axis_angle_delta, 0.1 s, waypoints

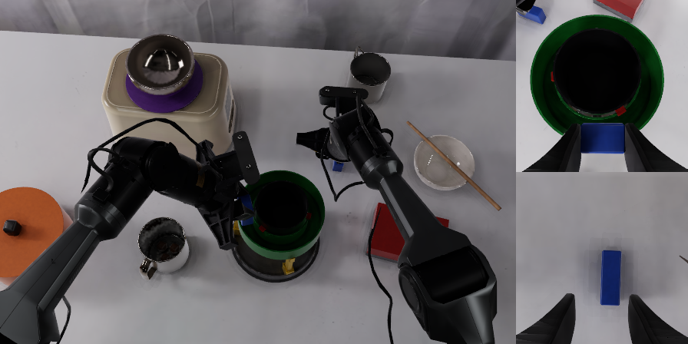R 496 -112 84, 36 -1 -93, -5 -100 -1, 38. L 317 51 219, 15 -49 -86, -95 -31 1, 29. Camera 5 6 981, 43 3 -90, 7 -100 0

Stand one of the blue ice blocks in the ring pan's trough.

right position: 0.6 -0.7 -2.1; rotation: -0.27 0.51 -0.82 1.7; gripper: 3.7
left position: 0.5 -0.2 -0.3; rotation: -0.39 -0.64 0.66 0.9; gripper: 0.0
